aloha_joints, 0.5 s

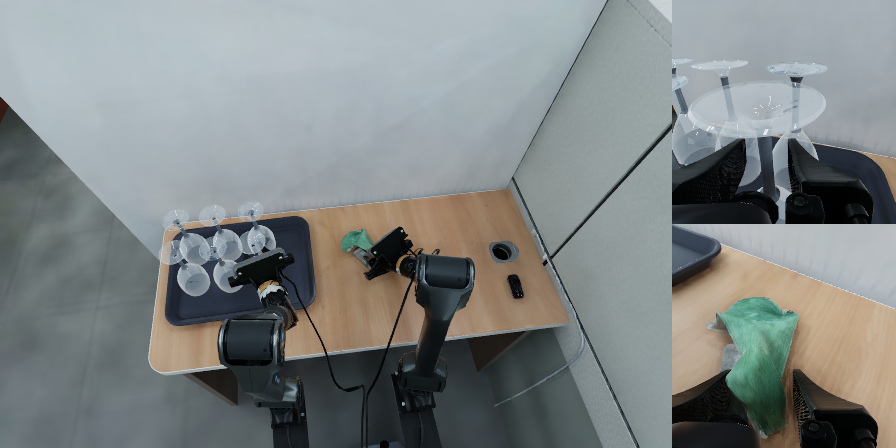R joints -17 108 -33 -63 -38 23, 367 -116 21, 65 42 -63, 55 -83 1, 51. L joints -9 88 -15 -30 -60 11, 348 205 147, 93 31 -20, 31 -95 0, 36. Camera -173 26 1047, 54 -4 -84, -11 -99 -3
[-0.164, 1.541, -0.254, -0.528, -1.041, 0.191, 0.36, -0.288, 1.881, -0.572, -1.098, -0.671, 0.396, 0.52]

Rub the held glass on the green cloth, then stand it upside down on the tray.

[-0.306, 1.392, -0.167, -0.705, -1.021, 0.276, 0.57, -0.354, 1.769, -0.540, -1.172, -0.777, 0.464, 0.60]
